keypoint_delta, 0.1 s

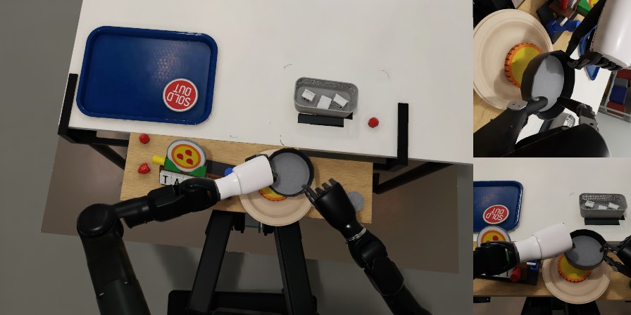R 172 1078 158, -53 65 55, -41 -76 50, 12, tips 0 107 180, 1 135 178, -8 100 123, -30 101 120, -51 110 120. L 75 1124 206, 37 89 25, 90 -41 12, 1, tips 11 117 181, 11 137 181, 14 106 127, 37 110 123, 59 116 121. Camera 1233, 0 98 22, 100 0 0

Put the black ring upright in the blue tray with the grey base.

R516500485520531479491476521t500494502i499509502r500500500 L487465507493500509502497508t500500500i500500500r500500500
